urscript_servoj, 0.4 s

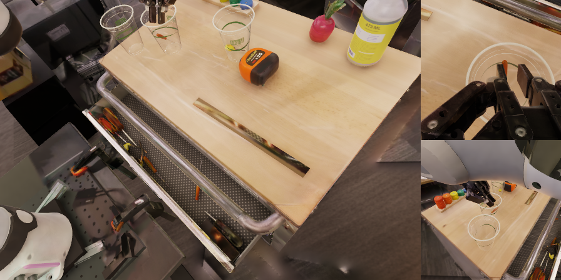R joints -127 -80 94 -54 57 52 -37, 550 168 103, -60 -30 -74, -45 89 0, 20. Camera 320 -372 451, 20 46 -86, 71 -68 -20
servoj([-2.2226, -1.4002, 1.6445, -0.9511, 0.9878, 0.9107, -0.6469])
rq_move(195)

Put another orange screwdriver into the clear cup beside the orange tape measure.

servoj([-2.0493, -1.3217, 1.5288, -1.2321, 0.9232, 0.9628, -0.7801])
rq_move(194)
